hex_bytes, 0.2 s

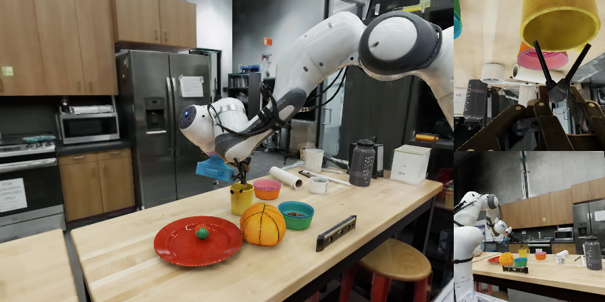R 59 287 917, 49 61 62, -79 1 61, 27. Camera 459, 0 24 97, 100 0 0

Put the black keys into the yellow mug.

88F7FB89E800800800FFD
